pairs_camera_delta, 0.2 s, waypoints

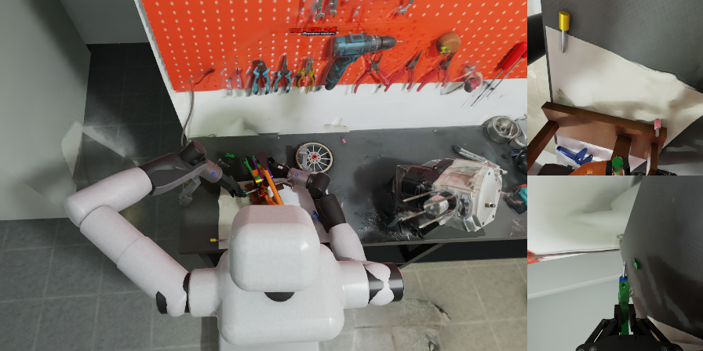R -21 -49 1255, -88 -31 37, 8 67 74, 9. L -75 63 1153, 58 45 68, -33 -63 70, 14. Camera 1152, 1 -47 -88

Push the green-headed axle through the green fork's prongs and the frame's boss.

R: position x=+2 y=+1 z=-1 rotation rx=-0.5 ry=+0.6 rz=+0.3 grip=-9 | L: position x=+0 y=+0 z=+0 rotation rx=+0.0 ry=+0.0 rz=+0.1 grip=-14
